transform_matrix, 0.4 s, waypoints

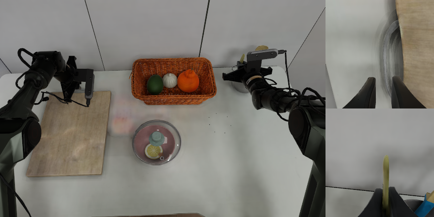R 602 -327 124, 94 1 -33, 4 -100 8, 4. L 587 277 60, 37 -3 -93, -93 8 -37, 13. Camera 11 -11 750, 55 -3 -84, -5 -100 0
right matrix: 0.329 0.041 0.943 0.602 0.093 -0.996 0.011 -0.327 0.940 0.084 -0.332 0.124; gripper: 0.004
left matrix: -0.086 -0.926 0.369 0.587 -0.996 0.080 -0.030 0.277 -0.002 -0.370 -0.929 0.060; gripper: 0.013

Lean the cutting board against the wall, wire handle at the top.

right matrix: 0.324 0.042 0.945 0.600 0.092 -0.996 0.013 -0.322 0.942 0.083 -0.326 0.120; gripper: 0.034
left matrix: -0.094 -0.923 0.373 0.587 -0.995 0.091 -0.026 0.277 -0.010 -0.374 -0.928 0.060
